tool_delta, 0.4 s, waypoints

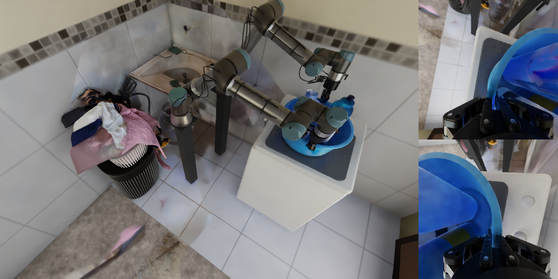R 693 837 910, -9 97 -21, 39 23 89, 7. L 530 841 610, 12 96 26, 39 -28 88, 8. Camera 1001, 0 79 61, 100 0 0

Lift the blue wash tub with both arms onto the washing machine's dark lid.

R498500497500500500536 L499497498500500500538
